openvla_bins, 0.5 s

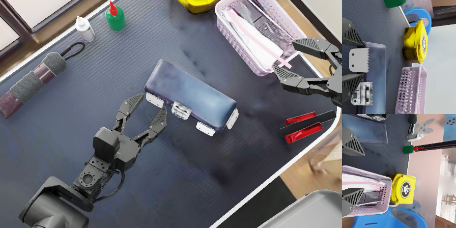R 236 -115 817, -61 -41 68, 64 -76 12, 61. L -46 -22 958, 46 -71 53, 87 49 -10, 54. Camera 960, 0 -19 -98

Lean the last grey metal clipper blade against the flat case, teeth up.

128 128 128 128 128 128 146 120 138 100 128 128 128 131
